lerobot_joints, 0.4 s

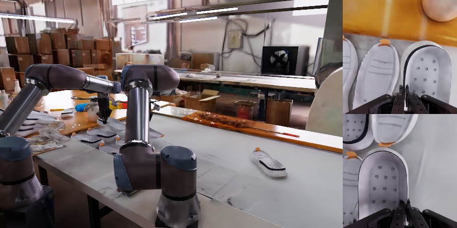R joints 104 -37 54 -107 -90 128, 761 19 60, 0 0 -100, 92 -39 0, 5. L joints 82 -37 53 -107 -89 104, 828 330 56, 1 0 -100, 93 -36 0, 4. Camera -723 -403 572, 95 16 -27, 17 -99 0
{"right_j1.pos": 103.8, "right_j2.pos": -37.0, "right_j3.pos": 53.9, "right_j4.pos": -107.5, "right_j5.pos": -89.6, "right_j6.pos": 127.5, "right_grip.pos": 6, "left_j1.pos": 82.2, "left_j2.pos": -36.9, "left_j3.pos": 53.1, "left_j4.pos": -106.7, "left_j5.pos": -89.4, "left_j6.pos": 104.3, "left_grip.pos": 4}

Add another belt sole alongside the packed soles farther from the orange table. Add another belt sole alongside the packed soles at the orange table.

{"right_j1.pos": 104.0, "right_j2.pos": -34.2, "right_j3.pos": 56.0, "right_j4.pos": -112.1, "right_j5.pos": -89.6, "right_j6.pos": 127.6, "right_grip.pos": 0, "left_j1.pos": 82.3, "left_j2.pos": -34.5, "left_j3.pos": 55.5, "left_j4.pos": -111.4, "left_j5.pos": -89.4, "left_j6.pos": 104.4, "left_grip.pos": 0}
